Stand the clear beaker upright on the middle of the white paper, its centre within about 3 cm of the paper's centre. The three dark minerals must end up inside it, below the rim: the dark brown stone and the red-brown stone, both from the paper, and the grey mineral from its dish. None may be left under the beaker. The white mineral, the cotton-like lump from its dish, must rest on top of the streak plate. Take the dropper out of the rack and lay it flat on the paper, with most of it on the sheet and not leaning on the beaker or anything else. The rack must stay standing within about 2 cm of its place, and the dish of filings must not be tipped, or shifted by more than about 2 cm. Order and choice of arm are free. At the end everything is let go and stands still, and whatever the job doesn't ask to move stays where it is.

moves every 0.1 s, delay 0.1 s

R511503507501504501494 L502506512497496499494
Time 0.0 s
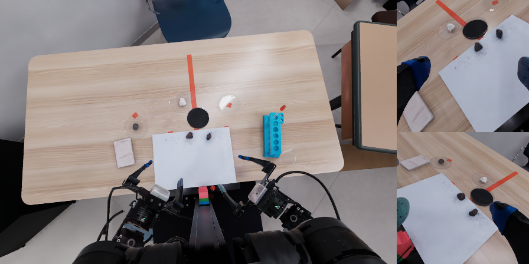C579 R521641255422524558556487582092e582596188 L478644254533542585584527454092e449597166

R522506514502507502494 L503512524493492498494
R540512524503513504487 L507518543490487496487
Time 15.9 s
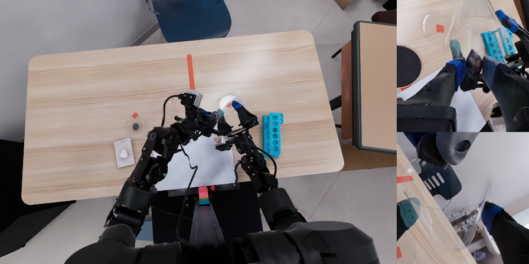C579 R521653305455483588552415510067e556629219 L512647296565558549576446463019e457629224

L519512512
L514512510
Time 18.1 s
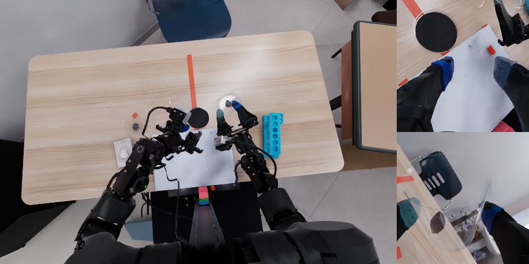C579 R521653305455483588552415510067e556629219 L495659285550575544583474450043e443624216

L478542488502511522500
L491533496501508516500
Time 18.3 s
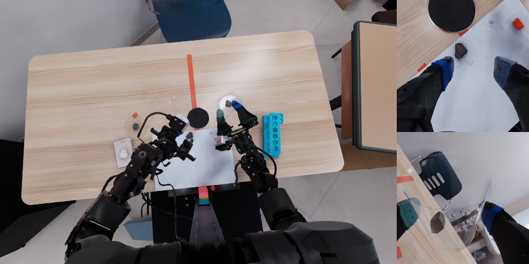C579 R521653305455483588552415510067e556629219 L489668281540582542582489443043e440623215

L500524504501505511500
L505510506502503505500
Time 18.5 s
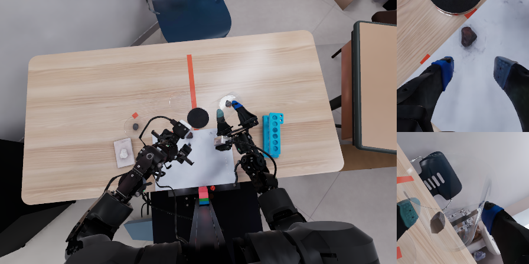C579 R521653305455483588552415510067e556629219 L487675280532586539579498439043e441623216

L502503502
hold
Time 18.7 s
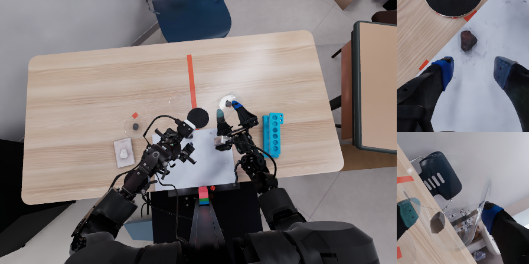C579 R521653305455483588552415510067e556629219 L489676281531586539578500438043e442624218

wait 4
L502508505500496500500
L505516508500492500500
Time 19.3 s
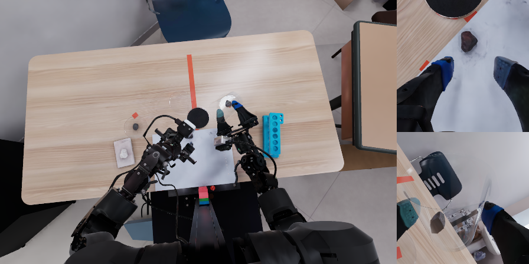C579 R521653305455483588552415510067e556629219 L488677282530586540579501439043e443624218

L510521509499494499500
L510523509499497499500
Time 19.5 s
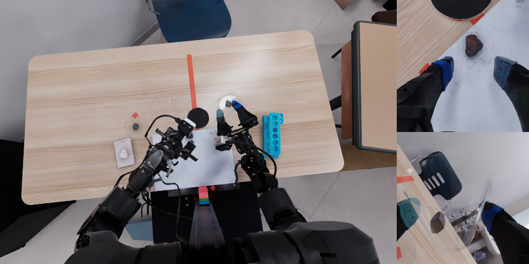C579 R521653305455483588552415510067e556629219 L489680283528586542582501443043e445626219

L506519508
L505514505
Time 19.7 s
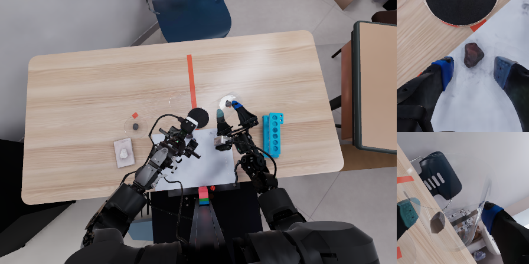C579 R521653305455483588552415510067e556629219 L491685286528586543583500445043e448627221

L503507503500500500494
L502502501500500500494
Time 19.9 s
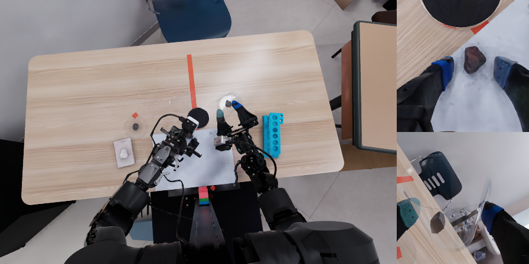C579 R521653305455483588552415510067e556629219 L491687286527586542584500445041e450627222

L502500500500500500487
L503500500500500500487
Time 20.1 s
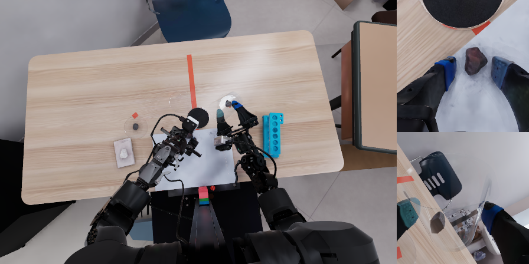C579 R521653305455483588552415510067e556629219 L491688287527586542584501445035e450627222

L502500499500500500487
L501500499500500500487
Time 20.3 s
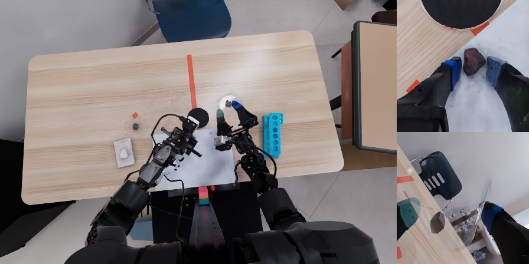C579 R521653305455483588552415510067e556629219 L491688287527586542584501445025e450627222

L501500500500500500487
L501500500500500500494
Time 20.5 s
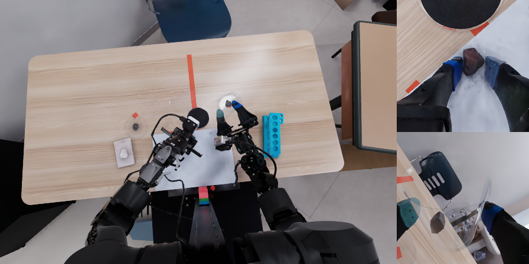C579 R521653305455483588552415510067e556629219 L492688287527586543584501445024e450627222

L501500499500500500494
L501500499500500500494
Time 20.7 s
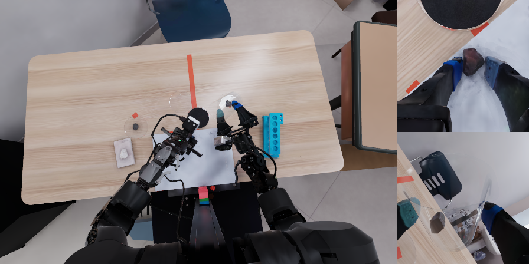C579 R521653305455483588552415510067e556629219 L492688287527586543584501445023e450627222

L501500500500500500504
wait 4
R499500501499500503500 L499487500
R499499501497500506500 L499475499
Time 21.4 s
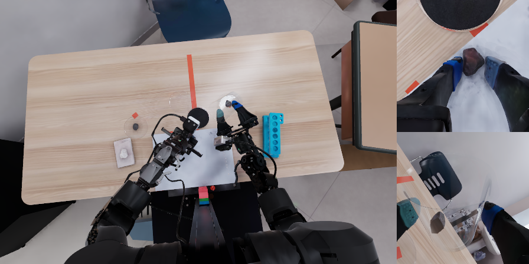C579 R521653305455483588552415510067e556629219 L492687286527587542583501445024e450627222

R499500501495499507500 L504458501501498495500
R498499500496499507500 L507450502500496491500
